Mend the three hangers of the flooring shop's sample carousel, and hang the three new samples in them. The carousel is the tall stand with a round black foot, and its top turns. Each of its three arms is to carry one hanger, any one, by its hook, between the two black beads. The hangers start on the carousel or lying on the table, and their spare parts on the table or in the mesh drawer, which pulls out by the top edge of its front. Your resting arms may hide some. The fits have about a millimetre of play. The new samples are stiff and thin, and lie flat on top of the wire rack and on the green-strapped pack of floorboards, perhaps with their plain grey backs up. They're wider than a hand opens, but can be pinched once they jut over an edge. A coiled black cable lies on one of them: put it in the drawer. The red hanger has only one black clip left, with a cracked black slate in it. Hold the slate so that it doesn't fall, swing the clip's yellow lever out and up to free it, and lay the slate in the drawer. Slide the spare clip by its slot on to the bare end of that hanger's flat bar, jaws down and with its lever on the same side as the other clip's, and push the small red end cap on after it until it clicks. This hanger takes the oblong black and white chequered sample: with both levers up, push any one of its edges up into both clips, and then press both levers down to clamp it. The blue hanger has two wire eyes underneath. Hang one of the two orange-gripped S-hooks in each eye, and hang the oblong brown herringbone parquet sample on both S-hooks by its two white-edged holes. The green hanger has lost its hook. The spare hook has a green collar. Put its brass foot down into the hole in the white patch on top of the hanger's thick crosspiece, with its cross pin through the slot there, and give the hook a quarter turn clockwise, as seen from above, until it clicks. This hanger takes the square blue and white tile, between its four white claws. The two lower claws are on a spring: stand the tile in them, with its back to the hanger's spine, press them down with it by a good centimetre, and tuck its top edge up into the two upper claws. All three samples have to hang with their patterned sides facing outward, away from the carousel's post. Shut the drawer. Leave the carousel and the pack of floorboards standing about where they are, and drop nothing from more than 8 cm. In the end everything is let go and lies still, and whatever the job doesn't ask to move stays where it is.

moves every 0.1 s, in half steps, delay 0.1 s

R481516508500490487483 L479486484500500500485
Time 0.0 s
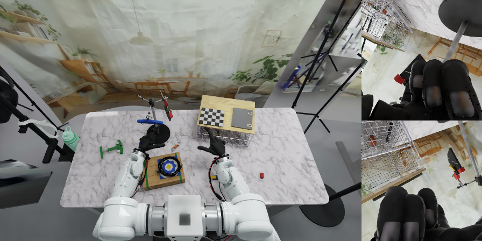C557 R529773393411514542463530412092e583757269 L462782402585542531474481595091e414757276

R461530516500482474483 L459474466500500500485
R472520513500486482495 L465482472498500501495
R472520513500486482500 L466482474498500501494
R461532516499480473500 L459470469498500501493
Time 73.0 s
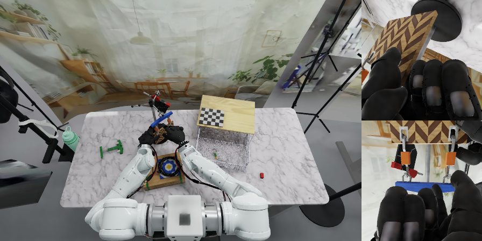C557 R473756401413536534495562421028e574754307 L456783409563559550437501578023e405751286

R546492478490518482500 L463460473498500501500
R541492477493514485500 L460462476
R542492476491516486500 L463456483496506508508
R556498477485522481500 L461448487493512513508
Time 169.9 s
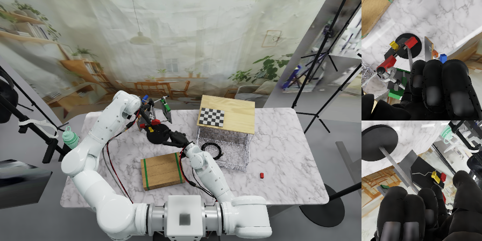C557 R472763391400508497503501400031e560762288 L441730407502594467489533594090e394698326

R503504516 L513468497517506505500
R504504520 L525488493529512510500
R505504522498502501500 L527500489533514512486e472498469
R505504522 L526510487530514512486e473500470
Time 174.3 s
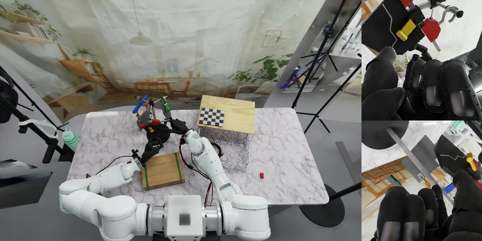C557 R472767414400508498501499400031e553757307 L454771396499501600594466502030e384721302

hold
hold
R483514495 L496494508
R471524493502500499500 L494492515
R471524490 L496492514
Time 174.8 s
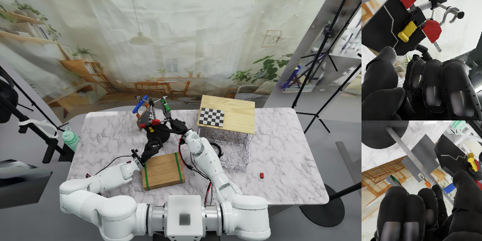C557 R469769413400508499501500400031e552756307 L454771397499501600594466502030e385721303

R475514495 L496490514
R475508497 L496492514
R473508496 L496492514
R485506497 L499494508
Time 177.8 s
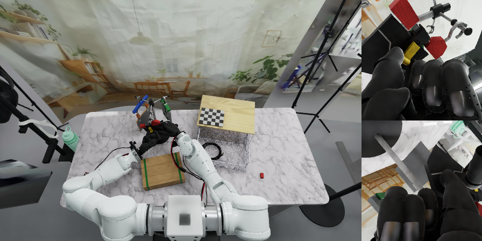C557 R460771412400508499501500400006e546755309 L451768406501499600594466498016e386722305

L501502494483506501490
L500500490467510501490
L496496488464514503490
R498496501 L496494488464514501490
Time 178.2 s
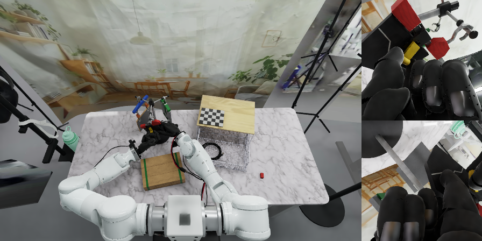C557 R460772412400509499501499400006e546755309 L452767405508518598594465499016e384718304

R498496501 L497494490464514501490
L497494490466514502490
L495492491464514503490
L495492491463514502490
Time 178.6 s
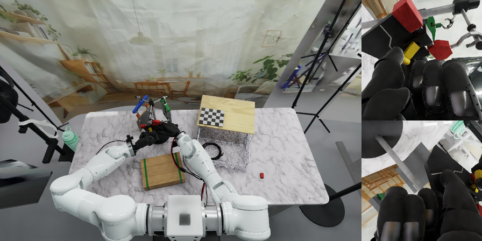C557 R460772412400509499501499400006e546755309 L451766404517543589594465499016e381711303

L497490493464514501490
L496490495466514502490
L496490495466514502490
L496490498464514501490
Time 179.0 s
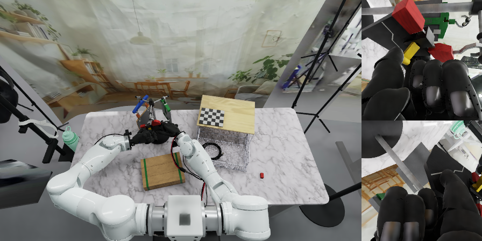C557 R460772412400509499501499400006e546755309 L450764402524565572594466499016e381708305

L496490498464514501490e513504526
L497490500464514501490e517506530
L498490501464512501490
L498488501464512501490
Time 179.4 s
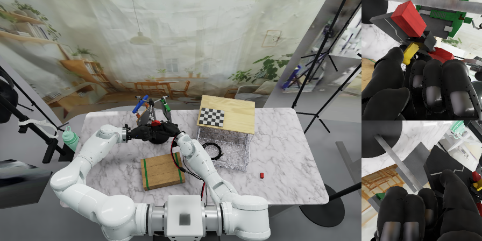C557 R460771412400509499501500400006e546755309 L449763401530582549594466499016e384708311

L498492501480508498490
L500496503
hold
hold
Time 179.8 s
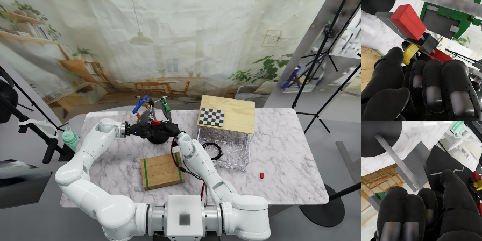C557 R460771413400508499501500400006e546755309 L449762402532586541594466499016e386708315

hold
R506520498500500487497 L503500500500500500517
R512536498500500472497 L503498500500500500517
R532528495503504469497 L488474489495496494511
R546506491507508471497 L477450478488492489500
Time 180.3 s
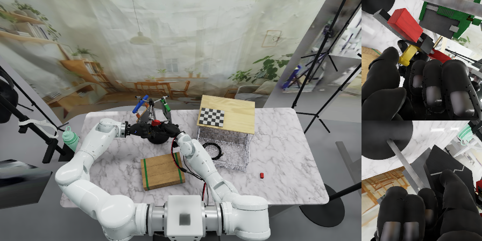C557 R463776412403523500500500400006e549756308 L449760401533586539593464500027e386707314

R535502489505506481497 L476458483492492493500
R537488485507506487497 L485476494492492491500
R554478484511510486497 L489490499487490484500
R566472483513514484497 L484496500485486484500
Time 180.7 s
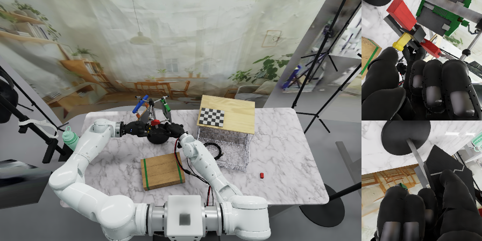C557 R473774411407536509493506400006e556758304 L446754399538585535589456509027e383706310

R563474480513514484497 L484498500483486485500
R562474478511512486497 L484498500483486485500
R565476478511512486497 L486498501483486485500
R567476481513512484497 L484498503484488487500
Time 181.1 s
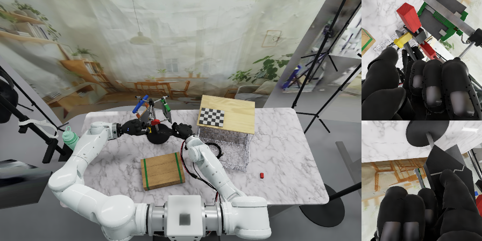C557 R486768407413544521485516403006e565760297 L444752399546584528582448523027e382707308

R567478481513514484497 L484498503484488487500
R567480481511514486497 L485498504483486485500
R567482481511512486497 L487500503481486487500
R570484482510514484497 L487502503483488488500
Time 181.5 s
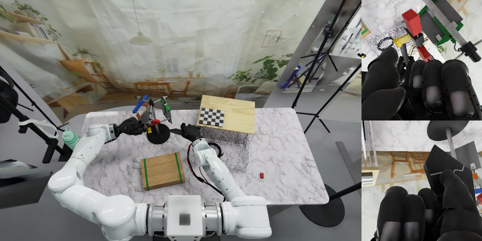C557 R500764404421551534478527406006e573760290 L442751399552582523573443537027e382708307

R570486482510514484497 L487500503484488487500
R569490480510512484497 L488500504483486488500
R573496482510514484497 L488502504481488487500
R573498482510514484497 L490500503481488487500
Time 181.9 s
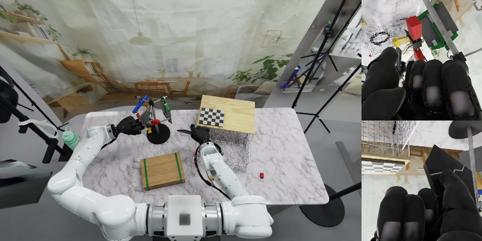C557 R514761400431557545472537411006e581758283 L440750400559579518564441550027e382708306

R570504482507514484497 L489504506481488490505
R570508482505514483497 L491502505483490488505
R570510482505514483497 L489502506483490488500
R570514482505514483497 L489504506481488490500
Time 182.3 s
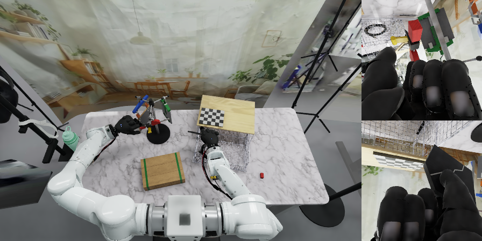C557 R529762397443562555468545416006e588755277 L438751402565575513554443562031e381709305

R569522480505514483497 L491502508480488488500
R567524481503516482497 L491502505481490487500
R567530481500516482497 L491504505481490487500
R565532481499516483497 L492506506480490488500
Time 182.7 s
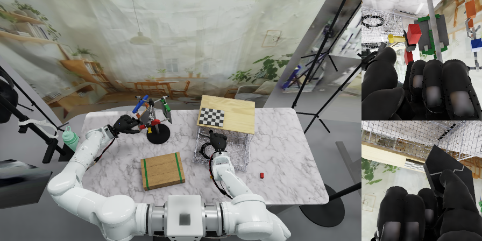C557 R542766393457566562465551421006e593752271 L436750404572569508542448574031e381709305

R565536481499516483497 L492506506480490488500
R563540482497516484497 L492506506480490488500
R563542482496516483497 L492508506480492488500
R560542482496516483497 L491508505480492488500
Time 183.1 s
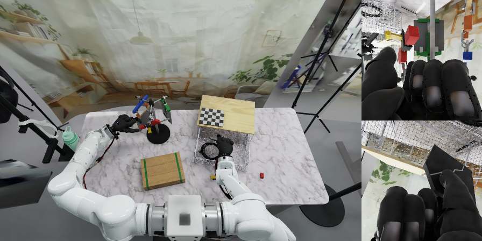C557 R555773390473571565462555425006e595750266 L435750406578563504532455583031e381710305

R560544482496516483497 L494508505480492488500
R560546482495518481497 L494510505480492488500
R560546482495518481497e478508476 L494510505480492488500
R556546480495516484497e470514473 L494510505480492485500
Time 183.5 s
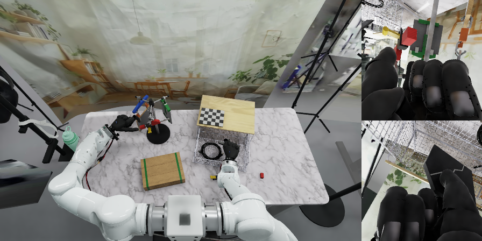C557 R567781387491574566461558429006e594750263 L433751407584555502522465591031e382710305

R558550479494518487497 L495510507480494485500
R557548482496518485497 L495512507479494486500
R542550497496514488497 L493510508479494484500
R526550507497508493497e457524501 L492508506479494484500
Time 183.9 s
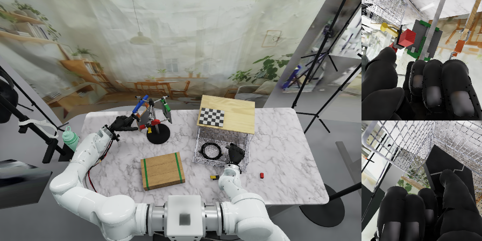C557 R578791384505577564458560432006e589752261 L432752409590544499513476596031e382711306

R516540510e453524499 L494510505481494487500
R513536510 L495508504486496489500
R509530511 L497508505488496489500
R504522512 L497508503490498490500
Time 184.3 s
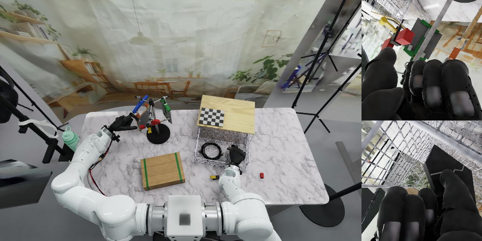C557 R580798386507577564458560432006e583756261 L430752411594534499507486599031e383712307

R502518509e475512505 L498508501491498492500
R501516507e473512501 L498508501492498493500
R504514505 L499508498492500493500
R503508503 L496510501487498487500
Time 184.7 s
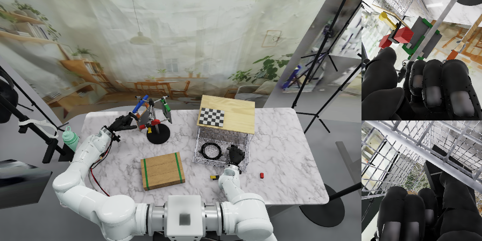C557 R580801388507577564458560432006e580757263 L430753412596528498505491599031e384712308

L494512505481496482500
L495512504483496485500
L498510501492498493500e503514497
Re487504497 L500506497e502512496
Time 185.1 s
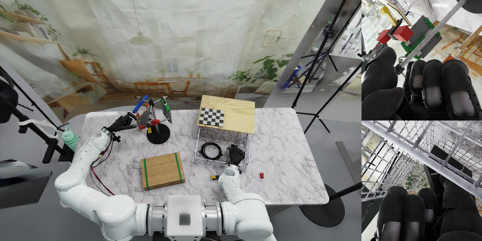C557 R580801388507577564458560432006e579758263 L429754413598518498501500600031e384714308

Re489504496
hold
hold
hold
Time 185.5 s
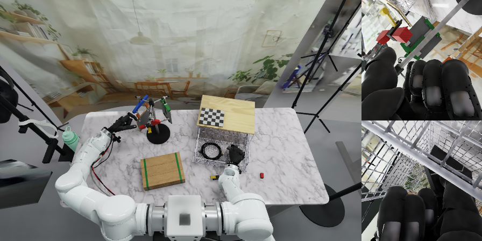C557 R580801388507577564458560432006e578758263 L429754412598518498501501600031e384715308

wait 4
R501500502500502500522
R501500502500502500522
R500498500500500500515
R500494503
R501496502
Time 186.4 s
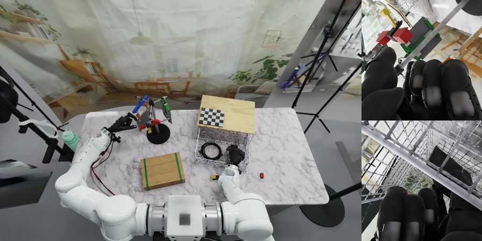C557 R580802388508577563458560432022e578758262 L429754412598518498501501600031e384715308

hold
hold
R499478483
R495456465
R482444453495492504500
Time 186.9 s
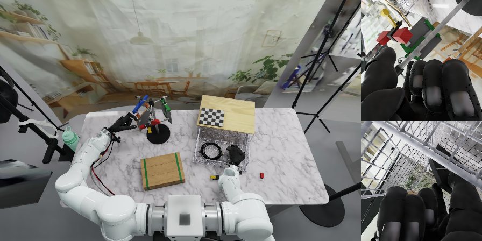C557 R580797385508577563458560432022e581756259 L429754412598518498501501600031e384715308

R471440449489486509500
R464448449485480510505
R457458453482476512505
R457474450482474512506
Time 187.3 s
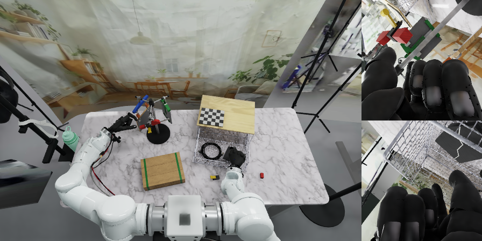C557 R573788375494584554464548420026e588749249 L429754412598518498501501600031e384715308

R458482449483476511505
R460498445480476511507
R459506443480476511505
R462518446480476511506
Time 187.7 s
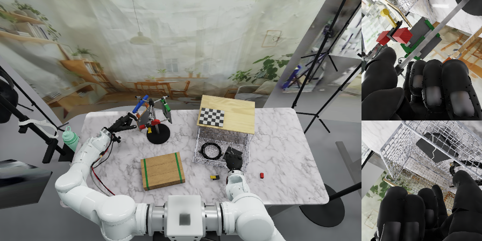C557 R564787364478589540475534409033e596740244 L429754412598518498501501600031e384715308

R461526449480476511505
R463536455480476511500
R463546461479474512500
R478536476486482509500
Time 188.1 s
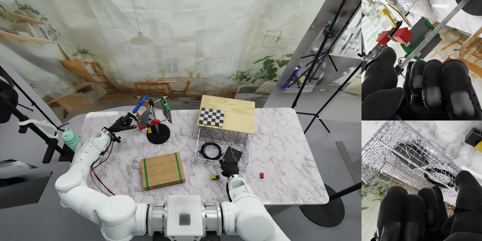C557 R555794355463591521490518402036e601735242 L429754412598518498501501600031e384715308

R481538487488484507500
R476544489485482510500
R478544492486484509500
R490524498493492503500
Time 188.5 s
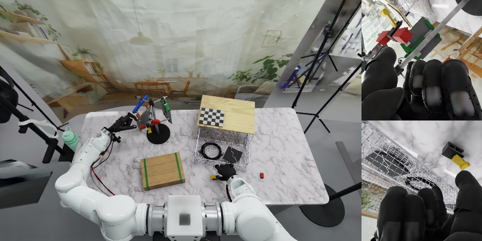C557 R551802352456589508501509400036e603735246 L429754412598518498501501600031e384715308

R492520499494492502500
R487524500492490506500
R490526500492492506500
R494520502494494502500
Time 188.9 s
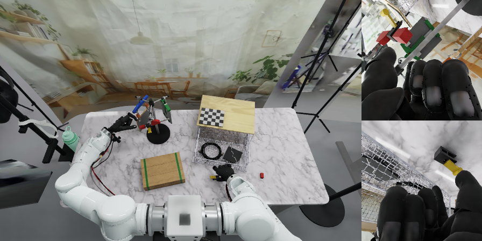C557 R549806352453588501506504400036e603737249 L429754412598518498501501600031e384715308

R493516501496494501500
R493514501495496504500
R493516501495496504500
R493516501497496503500
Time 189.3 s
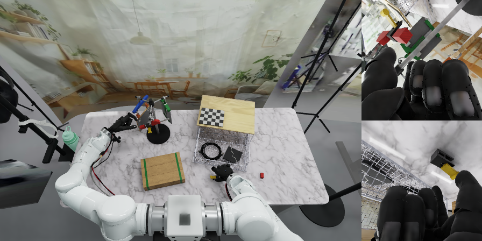C557 R548809353452587496510501401036e603738251 L429754412598518498501501600031e384715308

R493514501497496503500
R494508499
hold
hold
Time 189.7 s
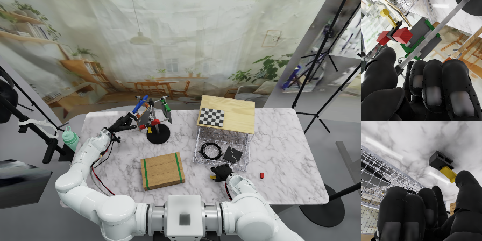C557 R547810353451587494512500401036e603739253 L429754412598518498501501600031e384715307

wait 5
R501522502498500501496 L509512492503490500500
R501540502 L517520486504482502500
R504544502 L524522478503484500500
R503524500 L514510486502492499500
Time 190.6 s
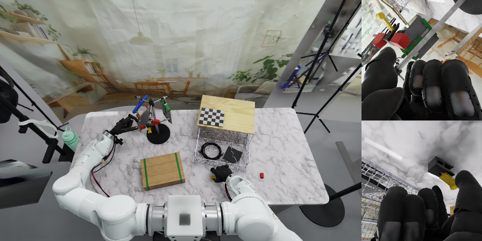C557 R547816353450586494512500401035e601741254 L431757411598519509491498600031e383715304

R497518500 L516510492502496499500
R492518499 L516510497503494500500
R490520498 L519510495500496500500
R492516499 L516508495500496500500
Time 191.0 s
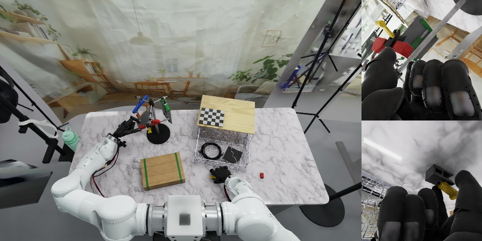C557 R546820353450586494512499401035e600743255 L434759410597519512488497599031e382715302

R496508501500500500474 L514506499500498500495
R500502500501500502474 L514506499500500500495
R501500502500500500492 L517504502
R502500499500500500492 L518504500
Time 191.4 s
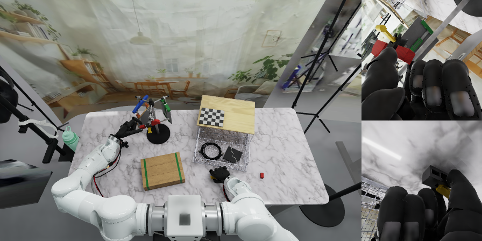C557 R545821353450586494512500401019e599744255 L437759410597520514487496599029e382715302

R503500500502500499492 L513504500
L504504499499500498472
L502504499499500498472
L502504499500500500489
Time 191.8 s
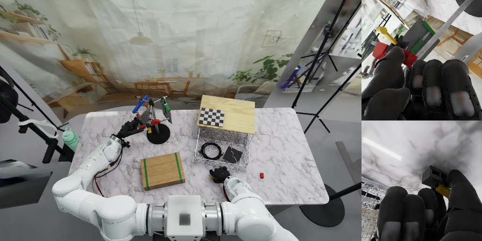C557 R545821353450586494512500401019e599744255 L438759410597519513487497599014e382716303

L502504499500500500489
L502504499500500500489
hold
hold
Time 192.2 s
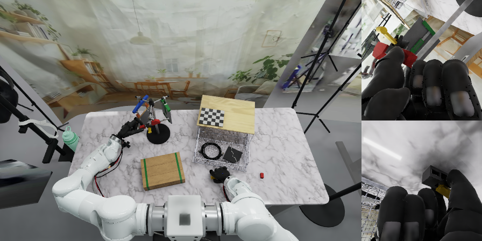C557 R545821353450586494512500401019e600743254 L438759410597519514487496599014e382716303

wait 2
R500462500498502504490
R500424500498502507490
R498416504492504519490
R498430504487508531490
R505444506488510533490
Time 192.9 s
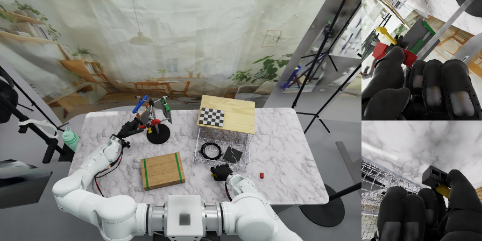C557 R545807353438578491508494400019e603739253 L438760410597519513487496599014e382716303

R507452505488508533490
R505456503485508533490
R507458505484510534490
R505458506484510534490
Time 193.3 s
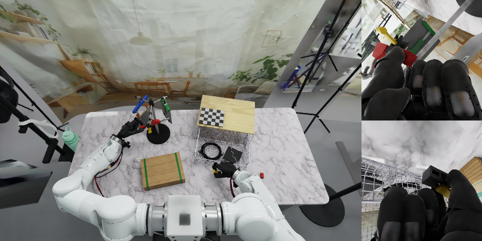C557 R545797353419558488504485401019e603738252 L438760410597519513487496599014e382716303

R505462506484510531490
R503462507484510531490
R502464509482510532490
R502466512482510532490
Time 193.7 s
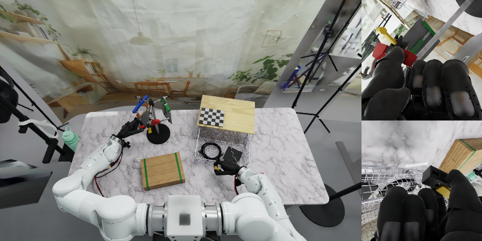C557 R545789354407535488502473404018e604738252 L438760410597519513487496599014e382716303

R502466512482510532490
R500468513481510534490
R499470514480510532490
R499472514481510531490
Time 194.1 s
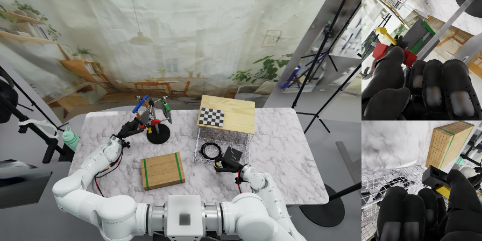C557 R545782356401510491504459409018e603739253 L438760410597519513487496599014e382716303

R499472514481510531490
R497474515478510530490
R497474515478510530490
R494474515480510532490
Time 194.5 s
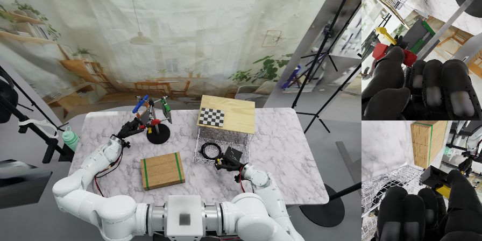C557 R544776359401486499508447416018e601742255 L438760410597519513487496599014e382716303

R494474515478510530490
R495474517477510532490
R494474518477510532490
R494476518478510530490
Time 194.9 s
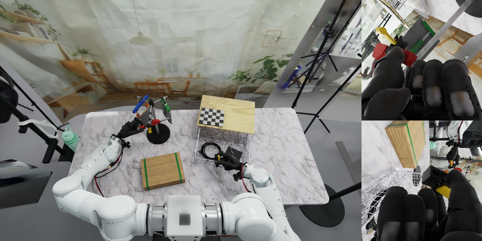C557 R543771362407465511516435425018e599744255 L438760410597519513487496599014e382716303

R491476518478508530490e489510506
R491478518476508530490e489510506
R490480519476508530490
R490478519477510529490
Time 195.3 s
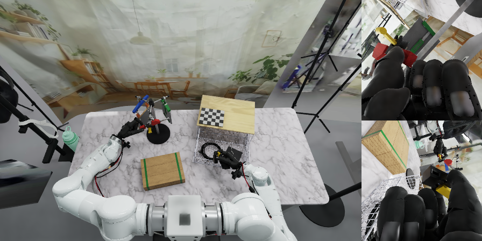C557 R542767365418449524527428436018e596747256 L438760410597519513487496599014e382716303

R490478519477510529490
R488476520476508530490
R488476523476510530490
R488476523477510529490
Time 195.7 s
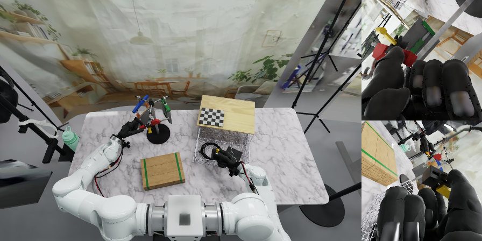C557 R540763370432439540538423448018e591750256 L438760410597519513487496599014e382716303

R486476521477508529490
R485476525476508530490
R483474527474510529490
R483474527476510527490
